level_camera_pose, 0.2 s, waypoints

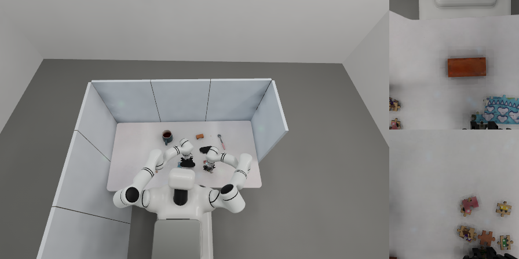R 137 1421 457, 1 100 0, 98 -1 17, 14. L -30 1392 507, 1 100 3, -100 1 1, 19. Camera 1430, 2 87 50, 100 -2 0
R534855364501600500598499517014 L492848377501600503400501501019

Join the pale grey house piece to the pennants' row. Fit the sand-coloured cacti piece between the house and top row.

R534855364500600500599500516009 L492851370500600500400500505014
